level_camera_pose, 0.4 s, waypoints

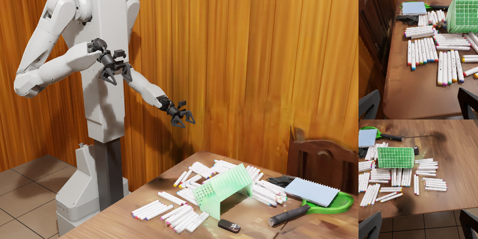R -255 398 1599, 59 63 -51, -67 2 -75, 89. L 54 733 1933, 69 38 -62, -68 1 -74, 89. Base. Head 0 42. Camera 920, 0 34 94, 100 0 0
R436600650559563449433502425089 L514683733569538438432501426089 B500500500 E500500

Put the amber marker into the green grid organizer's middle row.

B520501490
